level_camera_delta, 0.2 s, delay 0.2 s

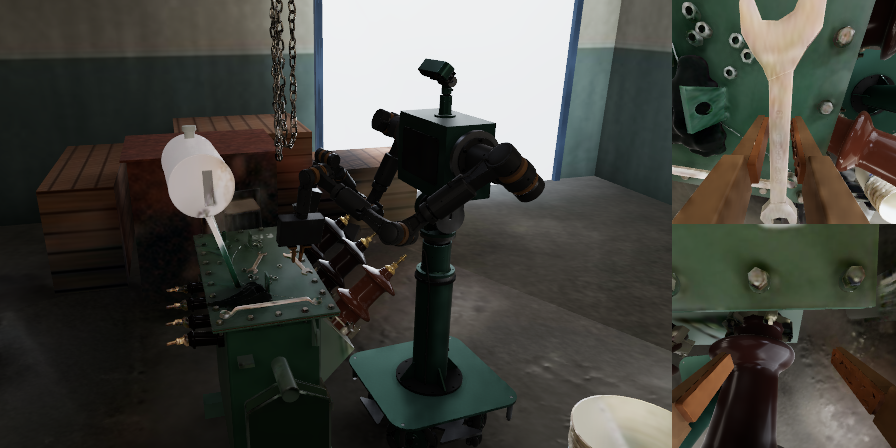R -133 795 2201, -27 96 -9, -31 0 95, 72. L -124 743 1722, -14 98 13, 91 7 40, 14. Camera 838, 0 34 94, 100 0 0

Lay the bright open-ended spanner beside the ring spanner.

R499499502 L509503483499440500486
